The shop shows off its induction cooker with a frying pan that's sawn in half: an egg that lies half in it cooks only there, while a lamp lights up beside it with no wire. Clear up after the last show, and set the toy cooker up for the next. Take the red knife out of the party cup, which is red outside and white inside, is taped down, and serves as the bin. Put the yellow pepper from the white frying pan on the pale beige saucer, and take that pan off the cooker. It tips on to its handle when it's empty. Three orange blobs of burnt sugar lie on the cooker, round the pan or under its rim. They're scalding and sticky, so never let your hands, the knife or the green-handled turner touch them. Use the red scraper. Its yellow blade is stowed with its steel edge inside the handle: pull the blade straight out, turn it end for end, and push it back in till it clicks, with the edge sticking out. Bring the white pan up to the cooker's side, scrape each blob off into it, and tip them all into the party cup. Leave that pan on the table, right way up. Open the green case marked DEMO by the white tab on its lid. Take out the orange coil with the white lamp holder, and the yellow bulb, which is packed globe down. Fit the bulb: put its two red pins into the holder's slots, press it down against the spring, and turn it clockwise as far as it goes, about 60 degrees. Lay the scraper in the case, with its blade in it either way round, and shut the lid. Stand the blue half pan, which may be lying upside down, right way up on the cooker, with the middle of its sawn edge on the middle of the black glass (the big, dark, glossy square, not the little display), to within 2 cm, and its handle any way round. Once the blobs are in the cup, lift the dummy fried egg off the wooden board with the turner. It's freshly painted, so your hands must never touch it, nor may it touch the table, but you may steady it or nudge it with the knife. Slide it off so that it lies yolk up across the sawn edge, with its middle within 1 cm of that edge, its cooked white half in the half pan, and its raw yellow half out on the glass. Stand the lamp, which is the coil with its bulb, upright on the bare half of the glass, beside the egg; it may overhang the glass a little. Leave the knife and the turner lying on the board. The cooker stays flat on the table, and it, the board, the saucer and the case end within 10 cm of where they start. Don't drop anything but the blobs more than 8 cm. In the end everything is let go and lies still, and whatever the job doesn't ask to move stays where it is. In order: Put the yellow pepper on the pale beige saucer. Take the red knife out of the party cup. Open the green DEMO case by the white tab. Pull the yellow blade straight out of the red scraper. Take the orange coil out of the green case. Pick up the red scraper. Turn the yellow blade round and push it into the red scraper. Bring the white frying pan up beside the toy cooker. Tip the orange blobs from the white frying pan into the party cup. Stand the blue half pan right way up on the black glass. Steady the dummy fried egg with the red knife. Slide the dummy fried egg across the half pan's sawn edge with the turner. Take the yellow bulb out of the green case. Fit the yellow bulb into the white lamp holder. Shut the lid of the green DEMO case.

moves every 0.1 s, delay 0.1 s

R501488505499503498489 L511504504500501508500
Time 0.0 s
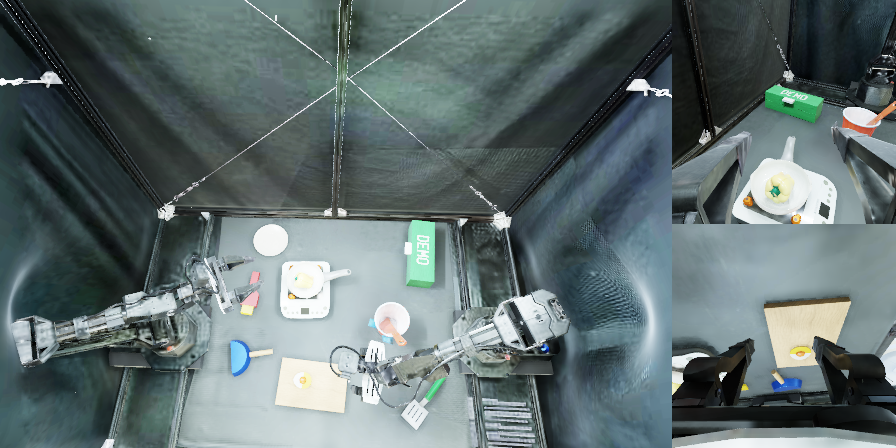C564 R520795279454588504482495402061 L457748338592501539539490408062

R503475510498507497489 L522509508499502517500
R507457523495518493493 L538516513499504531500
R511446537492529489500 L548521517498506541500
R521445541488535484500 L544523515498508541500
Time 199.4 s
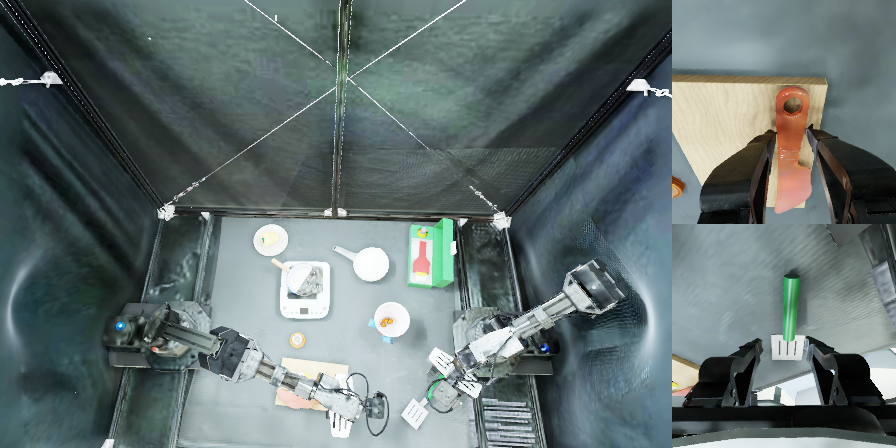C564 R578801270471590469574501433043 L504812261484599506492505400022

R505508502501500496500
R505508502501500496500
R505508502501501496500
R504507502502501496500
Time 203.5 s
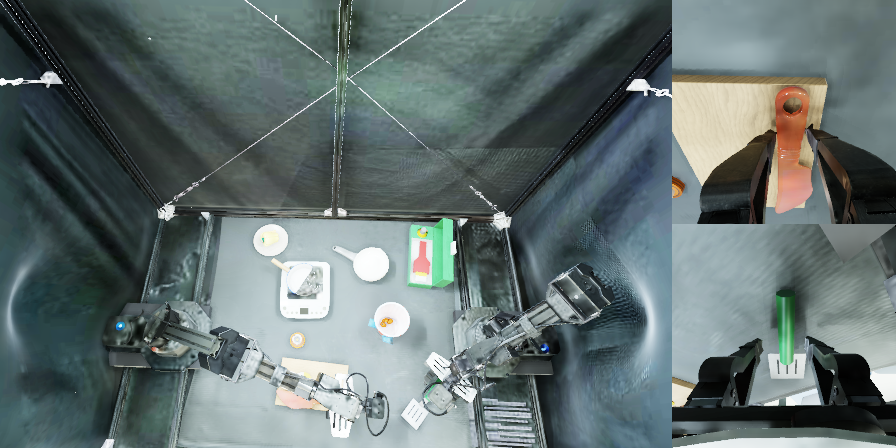C564 R578811269470590470572500430043 L504812261484599506492505400022

R507508504502500496500
R507508504502500496500
R507509505502500496500
R507508504502500496500
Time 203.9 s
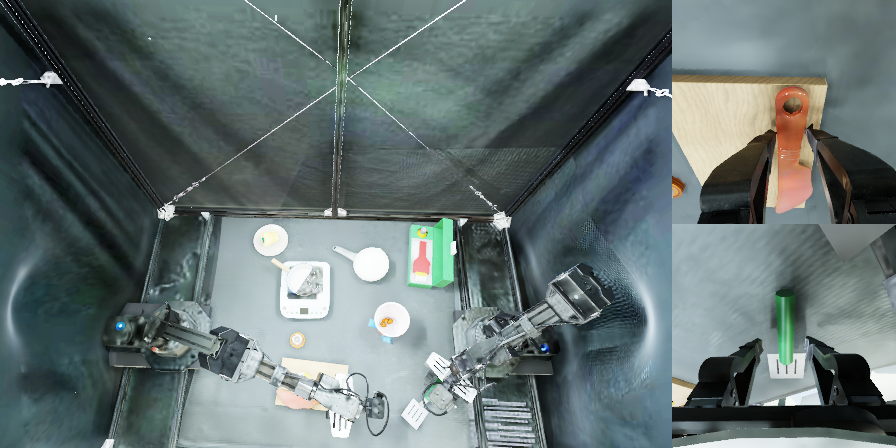C564 R578811268470590469572500430043 L504812261484599506492505400022

R507508504502500496500
R507508504503501496500
R507508505502501496500
R506508504502500496500
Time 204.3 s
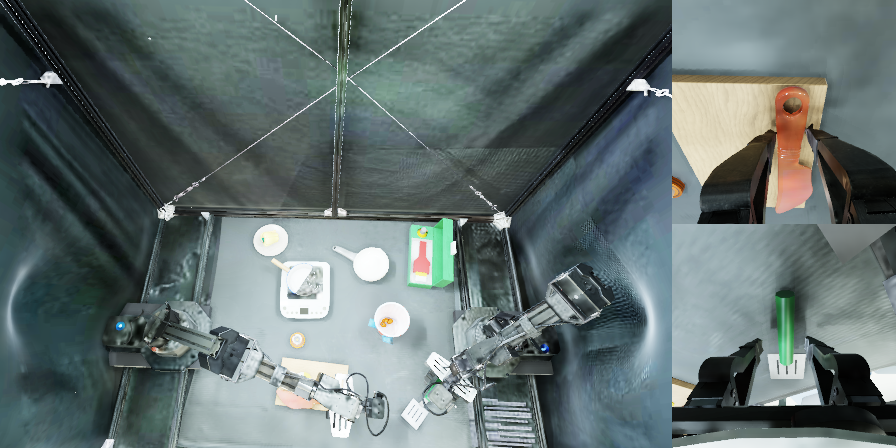C564 R578812269470591470571500430043 L504812261484599506492505400022

R507508504502500496500
R506508504502500496500
R506508504502500497500
R508511506503501495500
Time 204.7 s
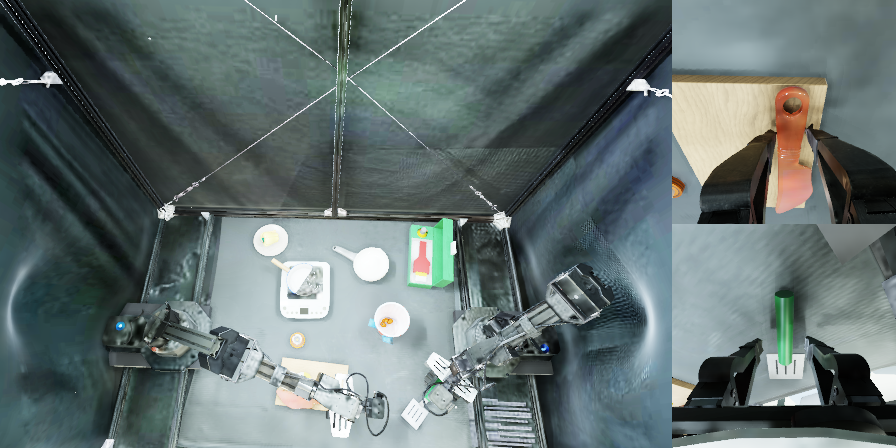C564 R579812268470591469572500431043 L504812261484599506492505400022

R510513507504501494500
R512515508504501493500
R508509505502500496500
R503503502501500499500
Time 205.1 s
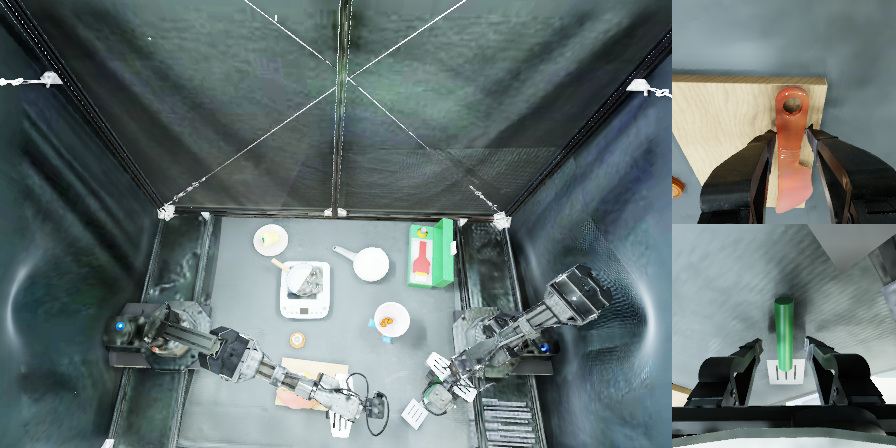C564 R580813269472592471572499430043 L504812261484599506492505400022

R502502501
R504504502
R505506503502500497500
R505506503502500497500
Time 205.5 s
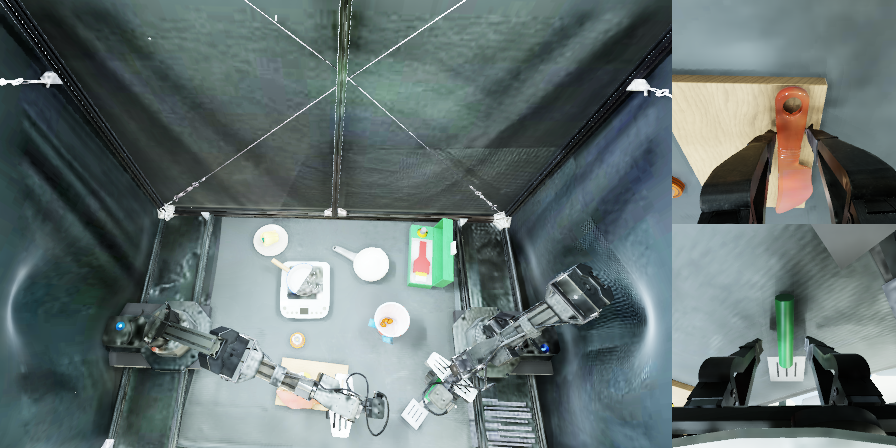C564 R579812269470591470571500430043 L504812261484599506492505400022

R505507503502500496500
R505507503501500496500
R505506502501500497500
R504506503501501497500
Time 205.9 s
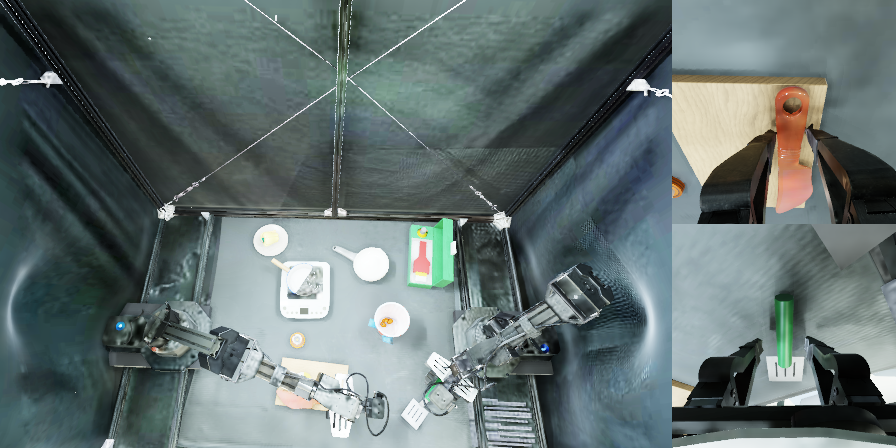C564 R579812269471591470572500431043 L504812261484599506492505400022

R504506503502501497500
R505507504502501497500
R505507503502500497500
R505507503502500497500
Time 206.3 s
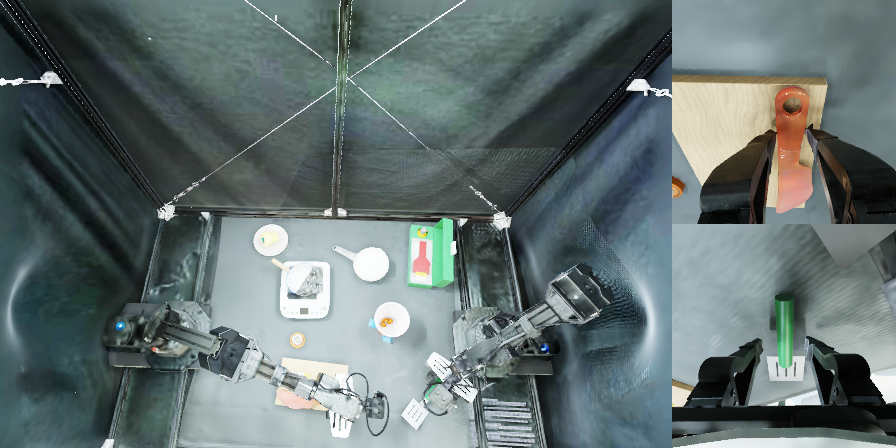C564 R579812269471591470572500430043 L504812261484599506492505400022

R505507503502500496500
R505507503502500496500
R505506503502500496500
R504506503502500497500
R504506503502500497500
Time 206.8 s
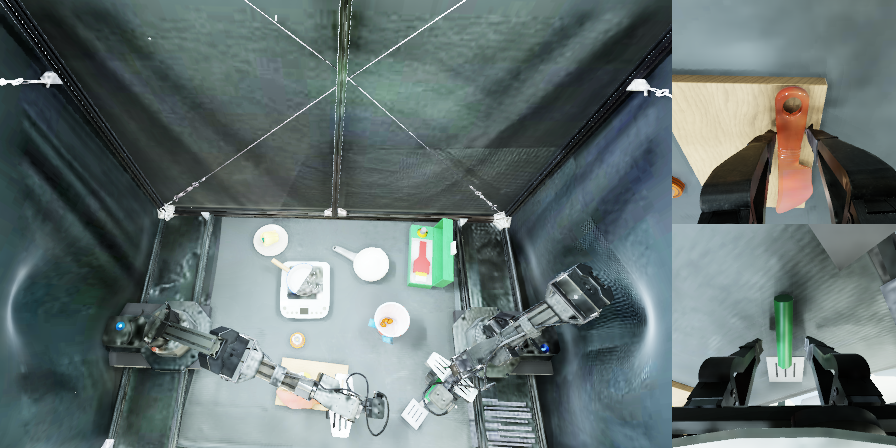C564 R579812269471591470572500431043 L504812261484599506492505400022

R503506502
R504506502501501497500
R503506502501501497500
R504506503501501497500
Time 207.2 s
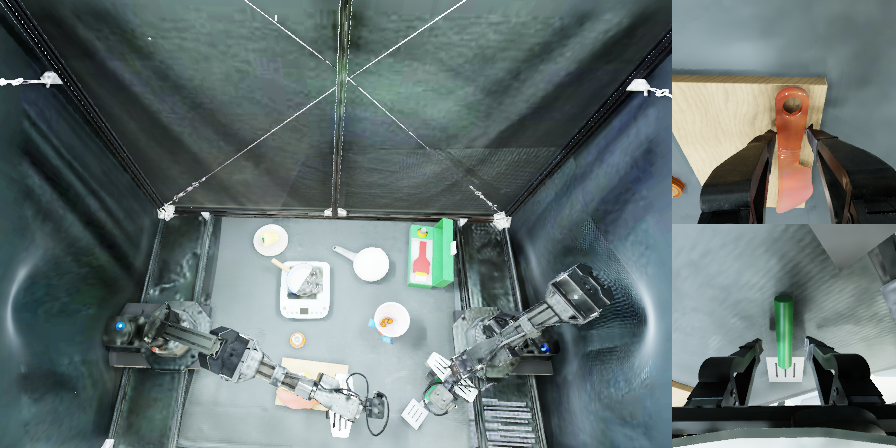C564 R579812269471591470572500431043 L504812261484599506492505400022

R504506503502500497500
R504506503502500497500
R504506503502500497500
R506509504502501496500
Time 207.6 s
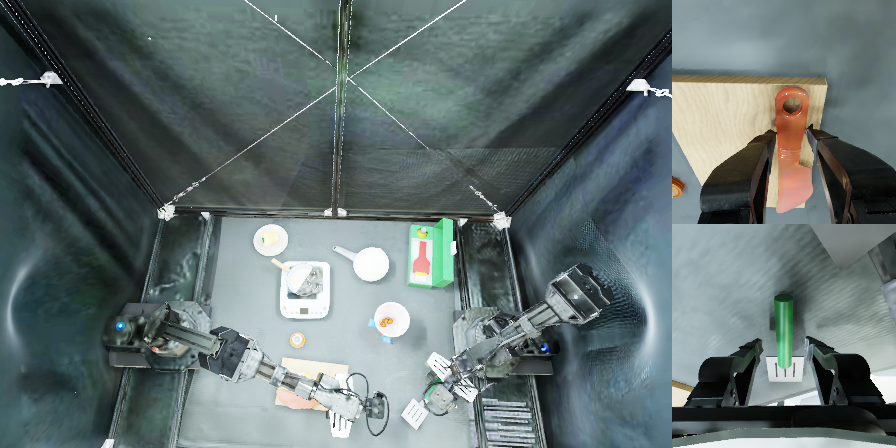C564 R579812269471591470572500431043 L504812261484599506492505400022

R507511506503501495500
R508512506503501495500
R506508504502501496500
R502503502501500498500
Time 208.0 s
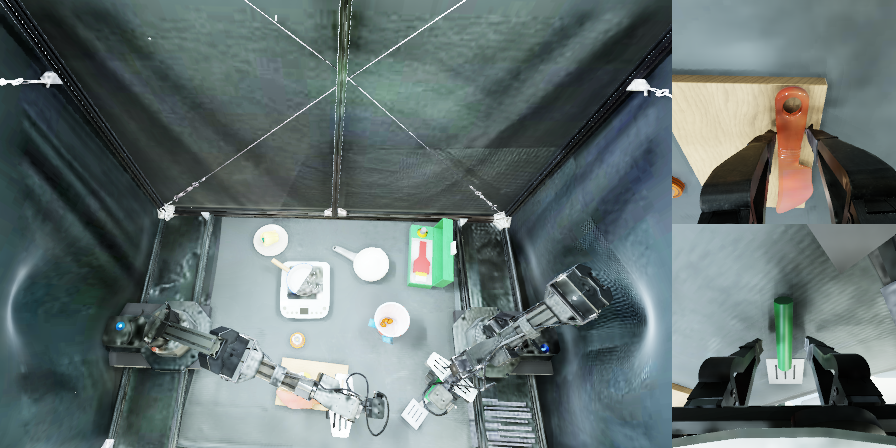C564 R579813269472591471572500431043 L504812261484599506492505400022

R503503502
R504504502
R504505503501501497500
R504505503501501497500
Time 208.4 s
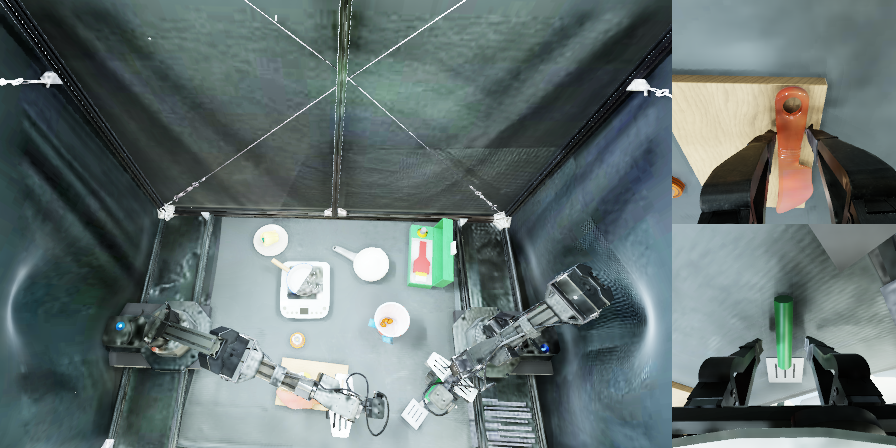C564 R579812269471591470572500431043 L504812261484599506492505400022

R504506503502501497500
R504506503502501497500
R504506503502500497500
R504506503502500497500
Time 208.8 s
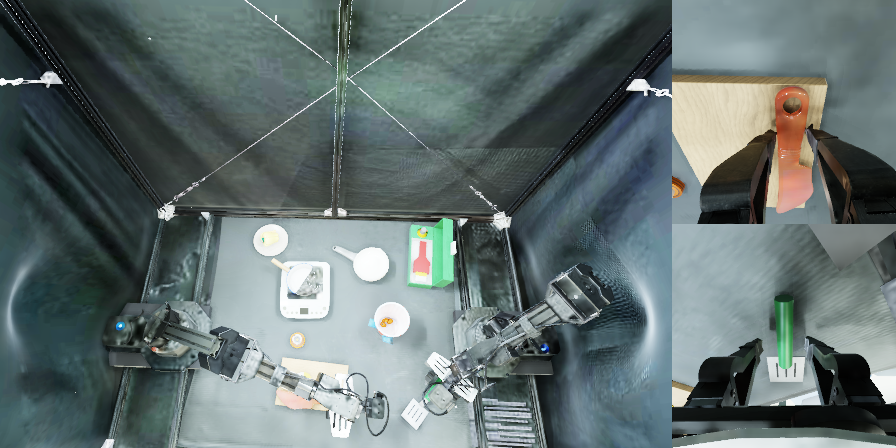C564 R579812269471591470571500430043 L504812261484599506492505400022

R504506502501500497500
R504506502502500497500
R504506503502500497500
R504506503502500497500
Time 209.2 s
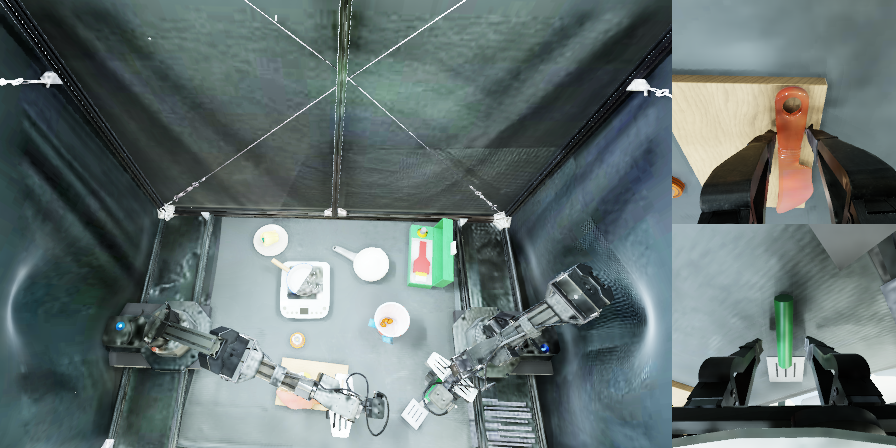C564 R579812269471591470572500430043 L504812261484599506492505400022

R504506502501500497500
R504506502501500497500
R504506503502500497500
R504506503502501497500
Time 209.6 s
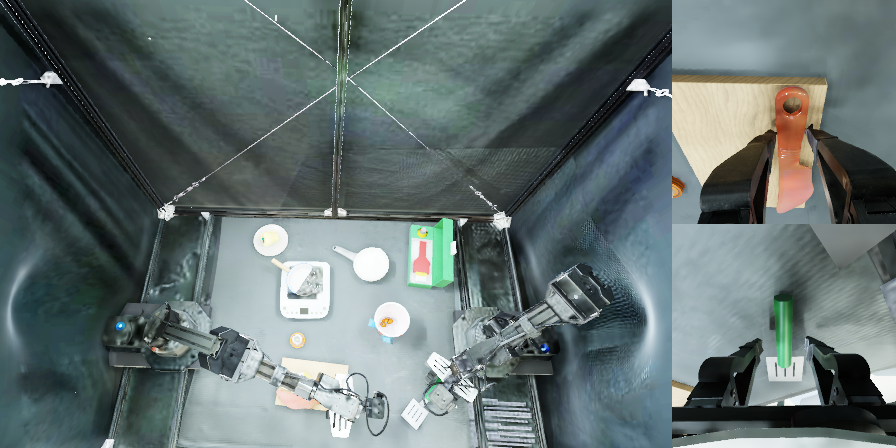C564 R579812269471591470572500431043 L504812261484599506492505400022

R504506503502501497500
R504506503502500497500
R504506502501500497500
R504506502501500497500
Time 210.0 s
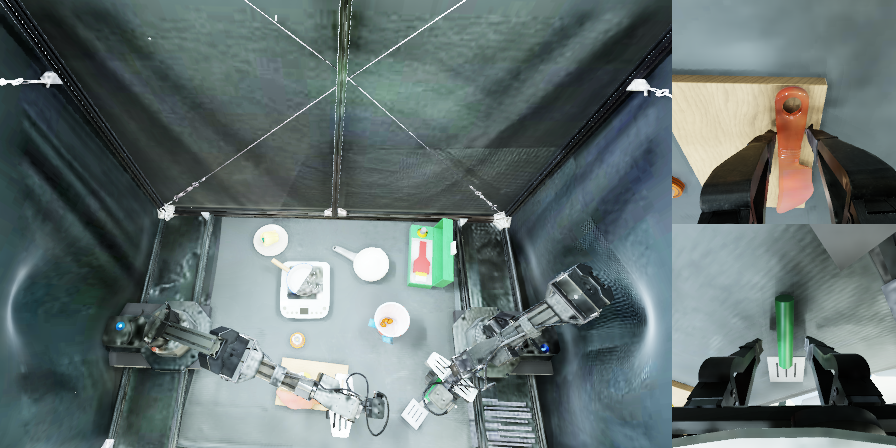C564 R579812269471591470572500430043 L504812261484599506492505400022

R504506502501501497500
R504506503502501497500
R504507503502500497500
R504506503502500497500
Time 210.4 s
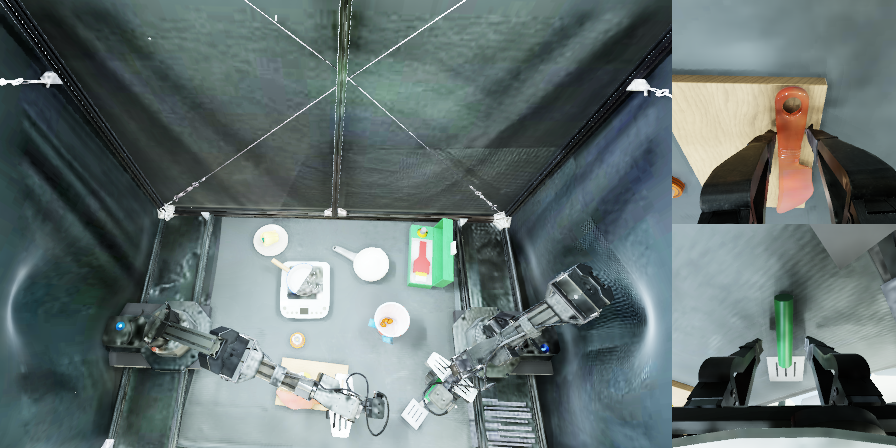C564 R579812269471591470572500430043 L504812261484599506492505400022

R504506503502500497500
R506508504502500496500
R508511505503501495500
R510512506503501494500
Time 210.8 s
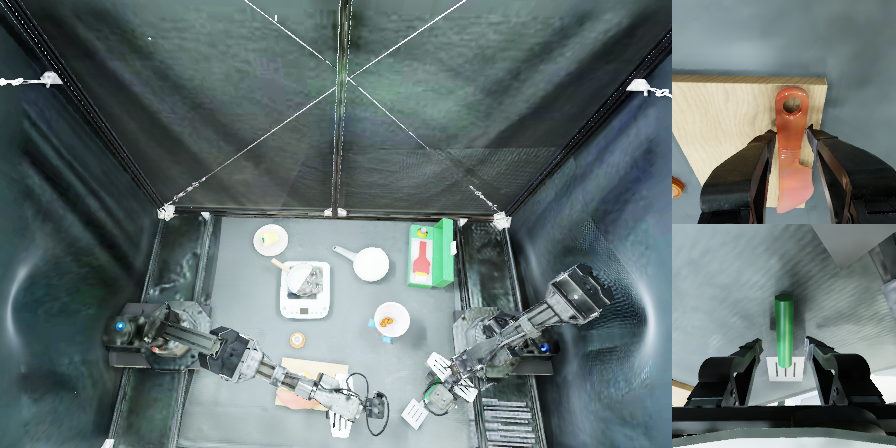C564 R579812269471591470572500431043 L504812261484599506492505400022

R509512507503501494500
R508510506503500495500
R507509505503500496500
R507508505502501496500
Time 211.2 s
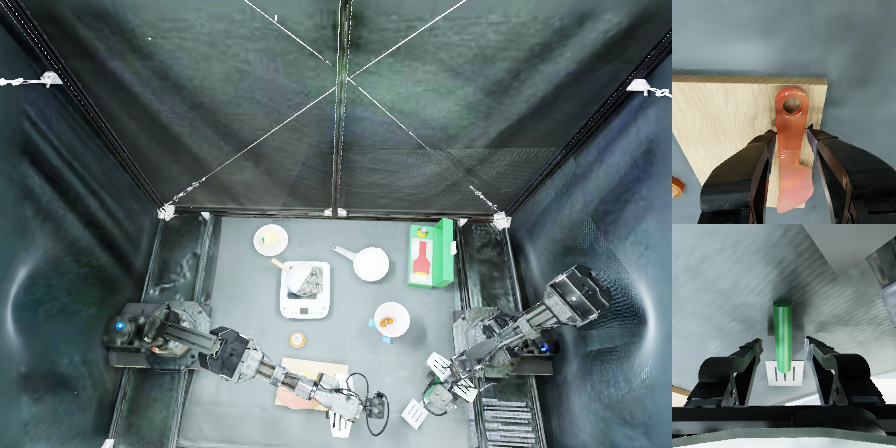C564 R580813269473592471572500431043 L504812261484599506492505400022

R508508505502501496500
R507508505502501496500
R507508505502500496500
R506508504502500496500
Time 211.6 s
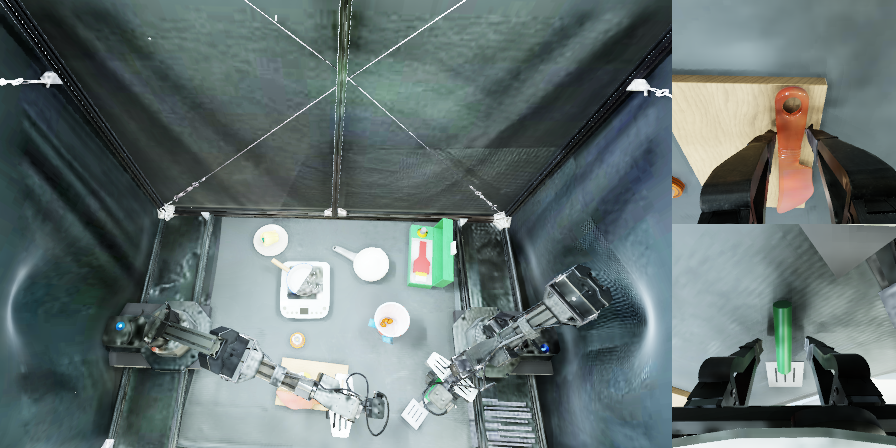C564 R580813269473592471572499430043 L504812261484599506492505400022

R506508505502501496500
R506508505502501496500
R506507505502501496500
R506507505502501496500
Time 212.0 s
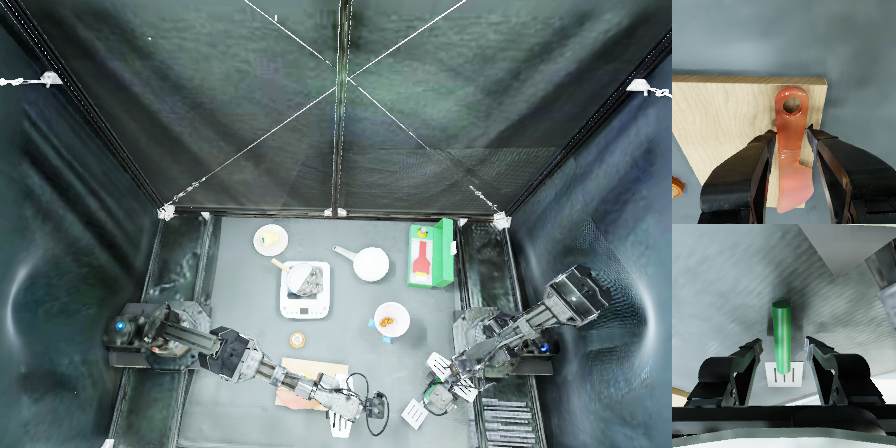C564 R580813269473592471572499431043 L504812261484599506492505400022

R505507505503501497500
R505507505503501497500
R505507504502500497500
R506507503502499497500
R506507504502500497500
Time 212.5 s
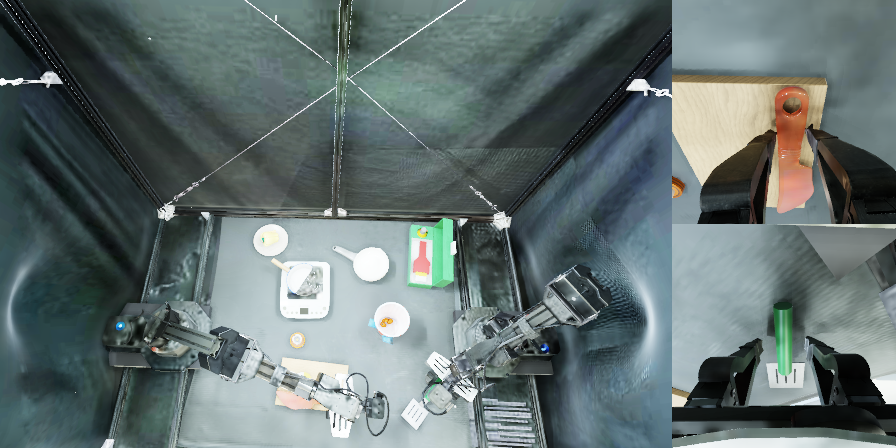C564 R580814270473592472571500430043 L504812261484599506492505400022

R506507504502500496500
R506507504502500496500
R506507504502500496500
R506507504502501496500
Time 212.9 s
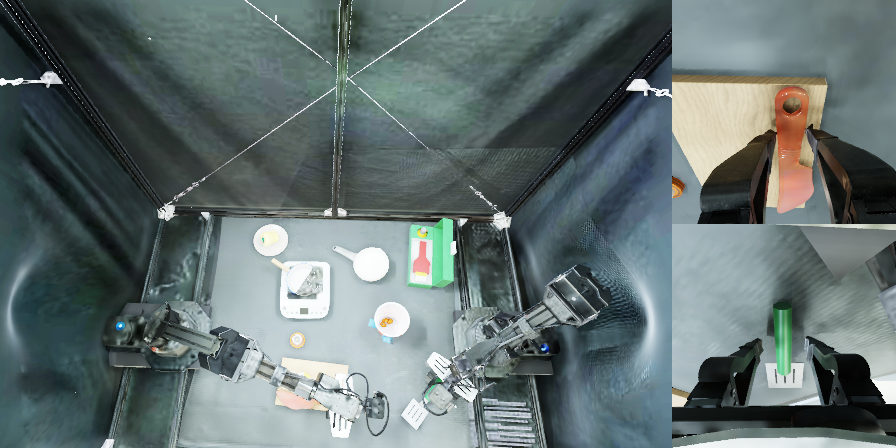C564 R580814270473592472572500431043 L504812261484599506492505400022

R505507504502501497500
R505507504502501497460
R506507504502500497460
R506507504502500496470
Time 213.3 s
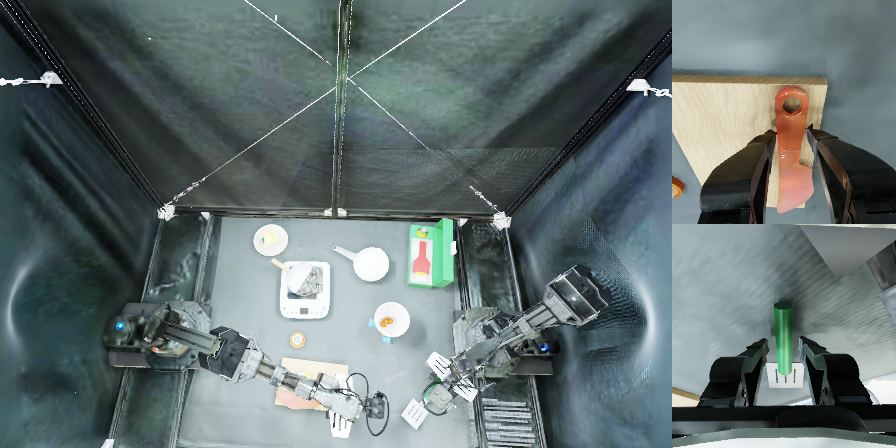C564 R580814270473592472572500430023 L504812261484599506492505400022

R506507504502500496484
R506507504502500496484
R506507504502500496484
R506507504502501497490
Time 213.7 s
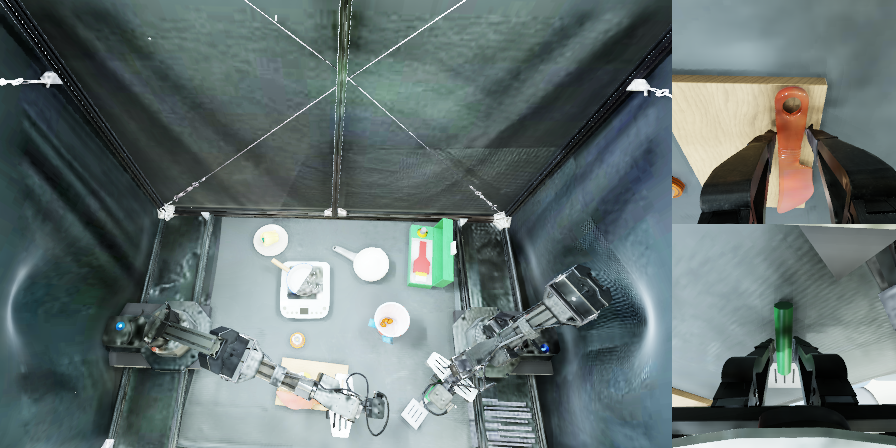C564 R580814269473592472572500431016 L504812261484599506492505400022

R505507504502501497490
R506507504502500496490
R506507504502500496490
R506507504502500496490
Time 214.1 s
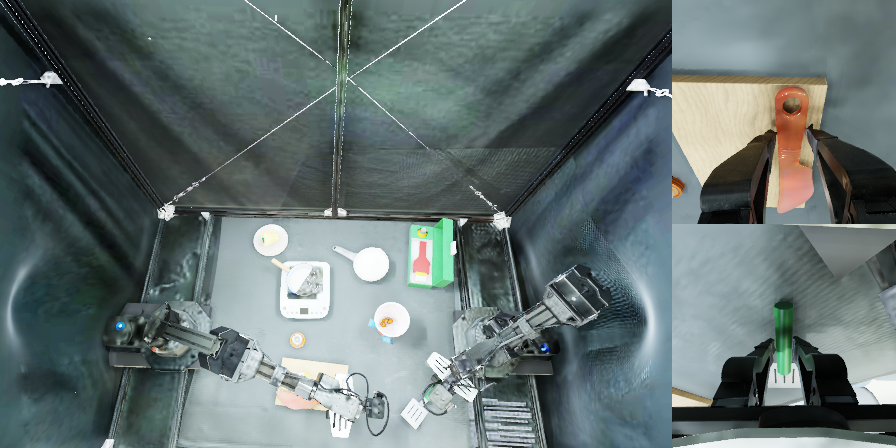C564 R580814270473592472572500430016 L504812261484599506492505400022

R506507504502501497490
R505507504502501497490
R506507504502500496490
R506508504502500496490
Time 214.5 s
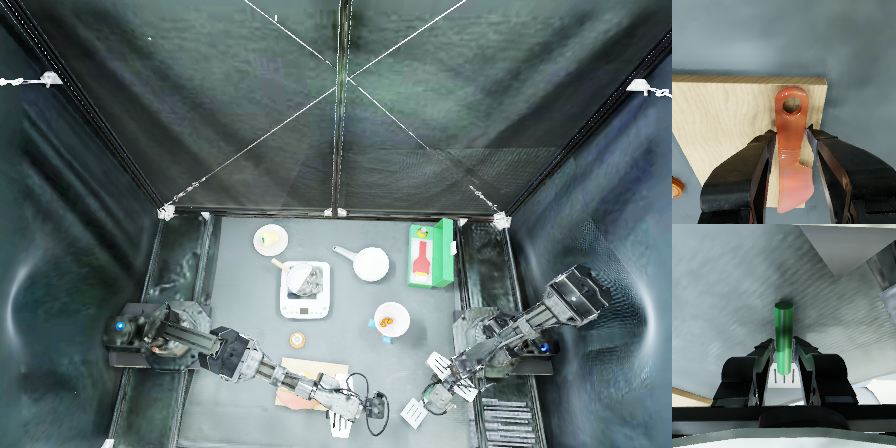C564 R580814270473592472571500430016 L504812261484599506492505400022

R506507504502500496490
R506507504502500497490
R506507504502500497490
R506507504502500497490
R506508504502501496490
R506508504502501496490
R506507504502501496490
R506507504502501497490
R505499505501501496490 L499492500
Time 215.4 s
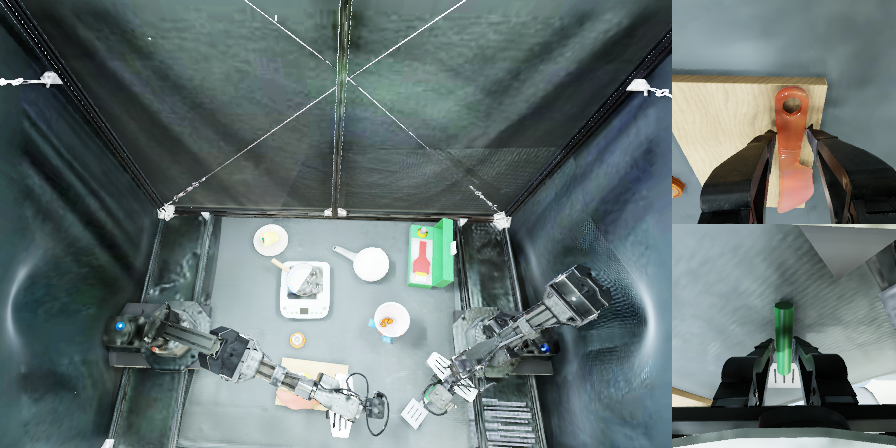C564 R580814270473592472572500430016 L504812261484599506492505400022

R505491506501500496490 L500482500
R503474505501501497490 L500471499499501499490
R500461503501501497490 L502461498
R484453499503507494490 L497457490495512497490
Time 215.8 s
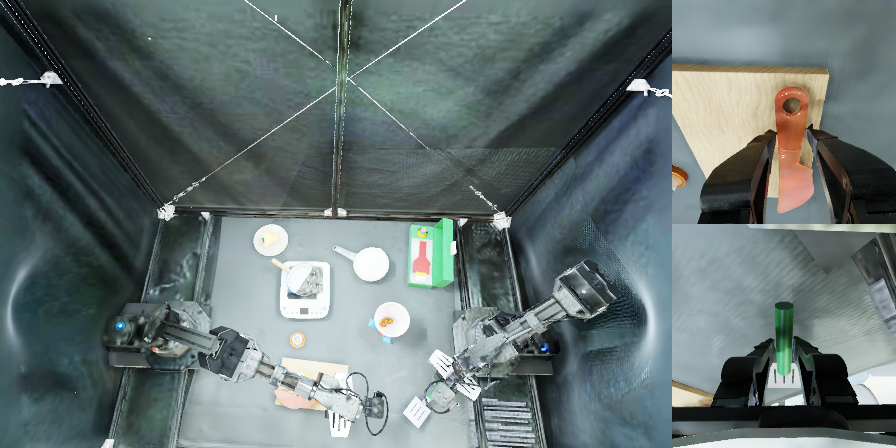C564 R581805270474592471571498430016 L503807261483598507492506400022

R468449496504514491490 L490458483493524496490
R449458493504523489490 L482466474491534496490
R438471493505527487490 L474476468490540496490
R429484496505530486490 L470483468490542496490
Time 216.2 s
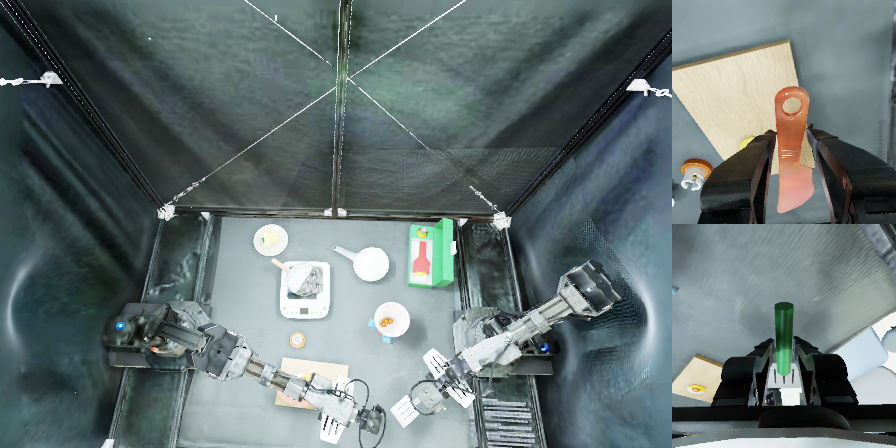C564 R569790268477595478556494417016 L500797257487599504463498407022

R425491498505530486490 L469486471490542495490
R423499504506531487490 L467487474491541495490
R424505507506531488490 L466487475491541495490
R429516512506530490490 L465489476492541495490
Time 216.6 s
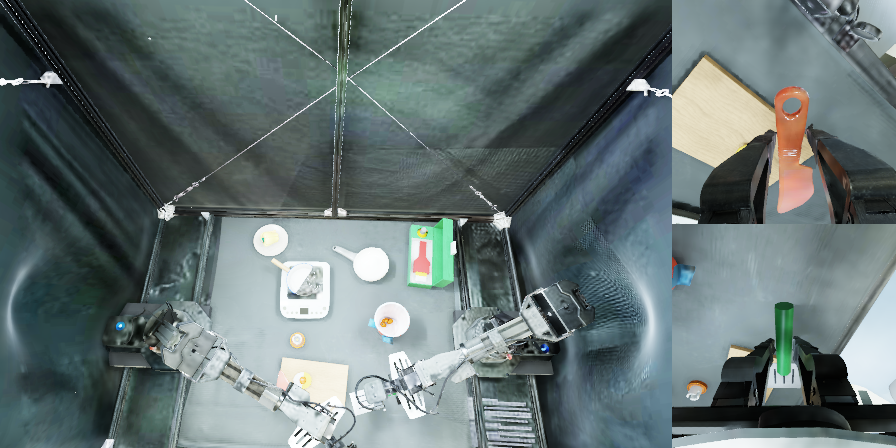C564 R541786267487599491516494401016 L489793247492600497417492445022

R434522515506529491490 L463491478492541494490
R454527514505520493490 L462493480492541494490
R472528510503512496490 L461495482492540493490
R487520505501505498490 L469503486494530495490
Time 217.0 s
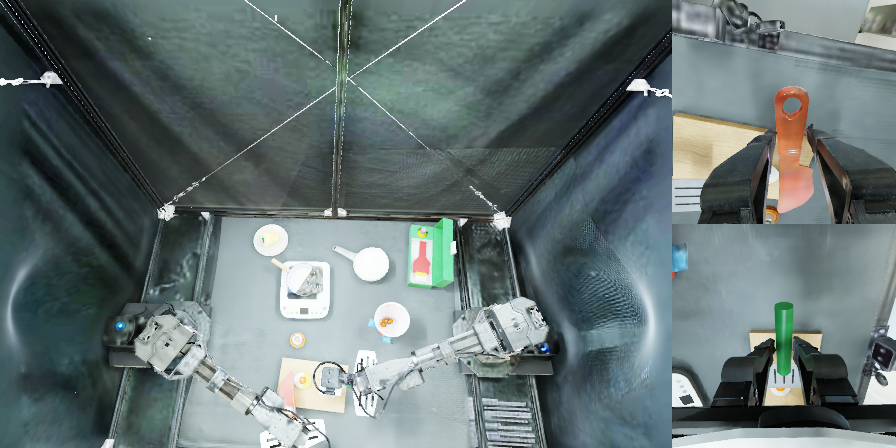C564 R524792271493600499490498401016 L478791242496600492401495488022

R493511503 L477510490496521496490
R496504503 L486511495498511499490
R496503503 L492505497498505500490
R497503503 L494501498
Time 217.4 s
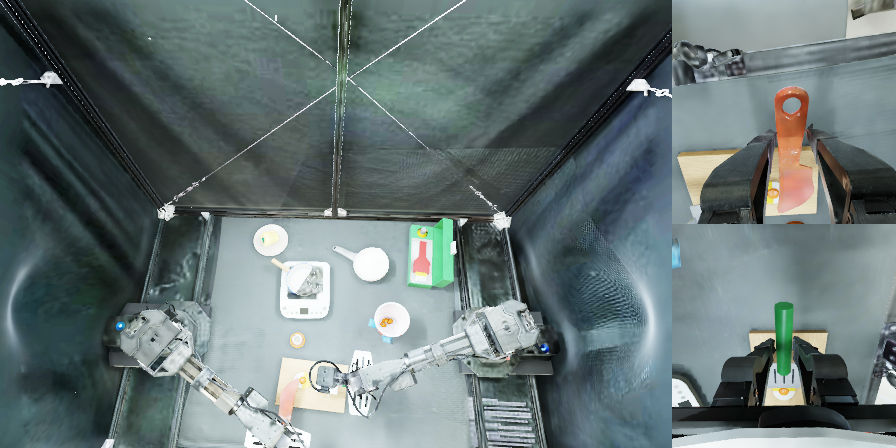C564 R523795271493600499488499401016 L472793239498599488401500512022

R497503503 L496500498
R497503504 L496500498
R498503504 L496501499
R497503504 L496501499
R498503503 L496501499
R498503503 L496500499
R498503503 L496500499
R498503503 L497500499
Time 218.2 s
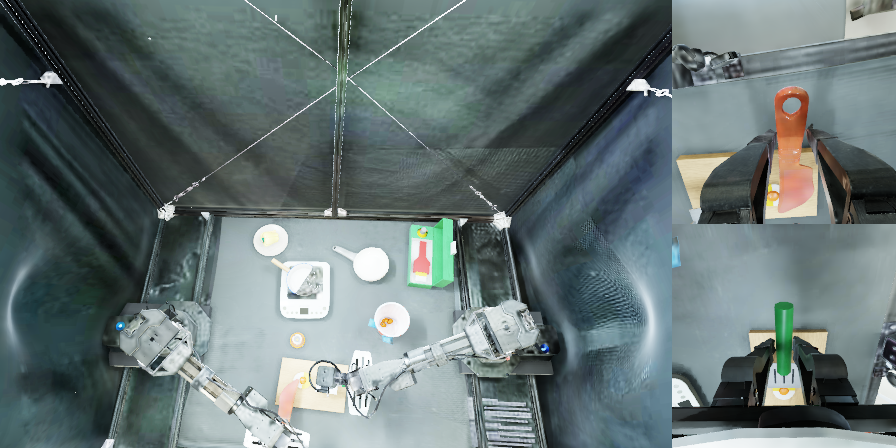C564 R522795271493600499488499401016 L472793239498599487401499513022

R498503503 L497500498
R497502503 L498500499
R498502503 L497500498
R498502502 L497500498
R499502502 L497500499
R499502502 L498500499
R499502502
R498502502 L498501499
R499502502 L498501499
R499501501
R499501501
R499501501
R499501501
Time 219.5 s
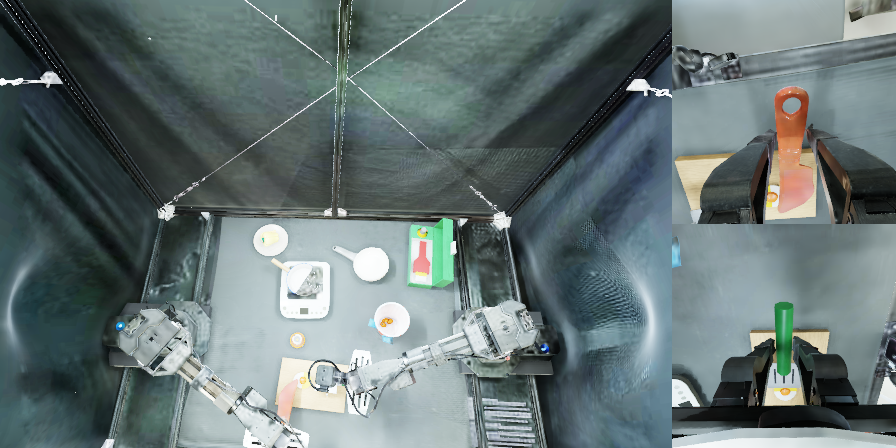C564 R522796272494600500487499401017 L471793239497599487401499513022

R499501501
R499501501
R498500501
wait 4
R499508500500499498490 L499507501
R497515499500498497490 L500513500501501500490
